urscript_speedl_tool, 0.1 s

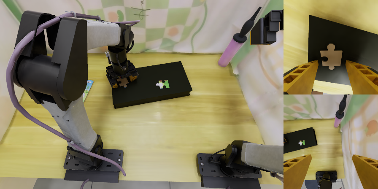R 343 256 310, 4 89 46, 100 -1 -6, 94. L -86 518 371, 0 100 -2, 90 1 44, 63. Camera 576, -1 86 51, 100 1 0

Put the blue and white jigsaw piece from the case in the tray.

speedl(in_tool([0.000, 0.000, 0.000, 0.00, 0.00, 0.00]), a=5) # right
rq_move(0) # right
speedl(in_tool([-0.014, -0.014, 0.028, 0.07, -0.06, 0.00]), a=5) # left
rq_move(87) # left
